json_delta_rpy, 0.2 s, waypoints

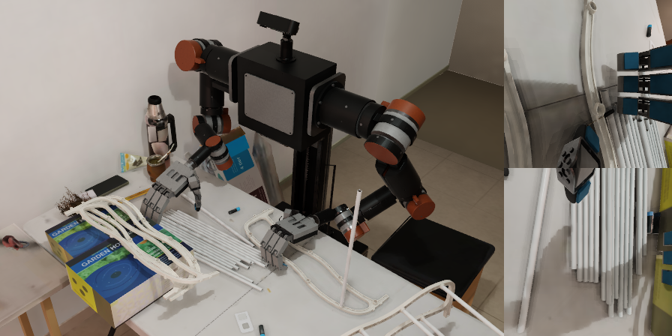R 386 -169 78, -21 -1 -98, -82 55 17, 140, tips -101 -35 149, -163 -199 128, -134 -218 126, -104 -235 124. L 291 217 29, 23 4 -97, 92 33 23, 43, tips -100 63 137, -102 119 137, -75 135 135, -46 146 129. Camera 1417 1106 1380, -62 -55 -56, -67 75 0

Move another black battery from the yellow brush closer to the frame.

{"right": {"position": {"x": 0.0, "y": 0.1, "z": -0.1}, "rotation": {"roll": 0.0, "pitch": 0.0, "yaw": 0.1}, "grip": 1.00, "thumb": {"thumb_x": 0.0, "thumb_y": -0.5, "thumb_z": -0.1}, "index": {"index_x": 0.4, "index_y": 0.5, "index_z": 0.4}, "middle": {"middle_x": 0.5, "middle_y": 0.6, "middle_z": 0.4}, "ring": {"ring_x": 0.3, "ring_y": 0.4, "ring_z": 0.3}}, "left": {"position": {"x": 0.1, "y": -0.2, "z": -0.1}, "grip": 0.31, "thumb": {"thumb_x": 0.2, "thumb_y": 0.1, "thumb_z": -0.1}, "index": {"index_x": 0.3, "index_y": -0.5, "index_z": -0.2}, "middle": {"middle_x": 0.2, "middle_y": -0.3, "middle_z": -0.1}, "ring": {"ring_x": -0.2, "ring_y": 0.3, "ring_z": 0.2}}}
